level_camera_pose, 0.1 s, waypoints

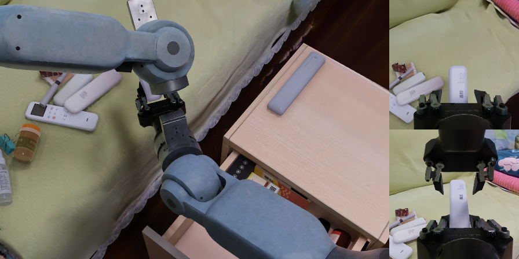R -92 827 588, -29 31 90, 95 0 31, 37. L -107 792 629, -19 78 59, 95 0 31, 62. Camera 958, 0 87 50, 100 0 0
R477707397471531590595500531037 L473698407481578559595500531062

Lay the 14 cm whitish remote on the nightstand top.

R489709391471531590595500531000 L471695404488576564598501517062
